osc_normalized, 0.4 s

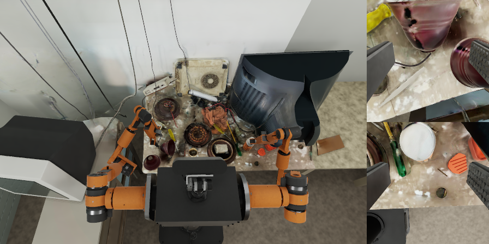R 375 -407 192, 26 -1 -97, -3 -100 0, 73. L 427 202 124, -15 -25 -96, -97 23 9, 70. Camera -143 45 1460, 47 0 -88, -1 -100 -1

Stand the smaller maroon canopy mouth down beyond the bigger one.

[0.000, 0.000, 0.000, 0.000, 0.000, 0.000, -1.00, -0.016, -0.023, -0.164, -0.184, 0.040, 0.055, -1.00]
